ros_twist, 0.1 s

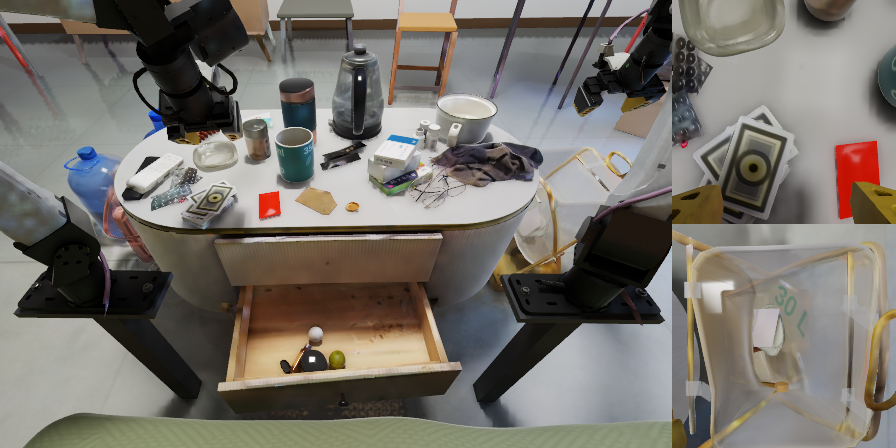R 444 -620 560, 33 -12 -94, -1 -99 12, 87. L 220 214 616, 46 6 -88, 16 -99 2, 55. Camera -276 -8 900, 71 1 -71, 1 -100 0

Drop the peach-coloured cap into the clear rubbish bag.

right_twist: {linear: {x: -0.137, y: 0.257, z: 0.030}, angular: {x: 0.00, y: 0.12, z: 0.56}}
right_gripper: {position: 0.077}
left_twist: {linear: {x: 0.035, y: 0.248, z: 0.019}, angular: {x: 0.02, y: 0.13, z: -0.43}}
left_gripper: {position: 0.056}
